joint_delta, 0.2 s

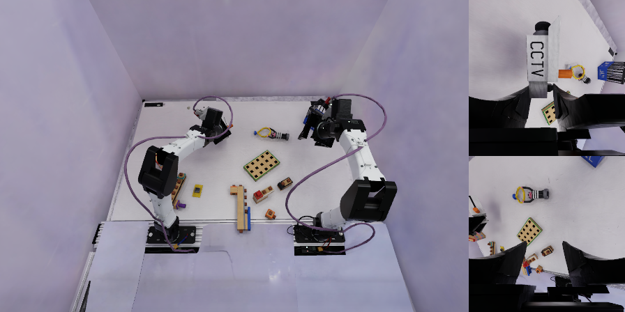R joints -4 84 76 -48 -15 17, 353 -278 192, 56 22 -80, -17 -91 -37, 81. L joints -25 107 77 -16 -7 -52, 444 87 106, 68 -19 -71, 30 -81 50, 43. Camera -178 27 953, 51 1 -86, 0 -100 -2

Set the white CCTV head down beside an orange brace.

R538537528519449543501 L465465480545532482457
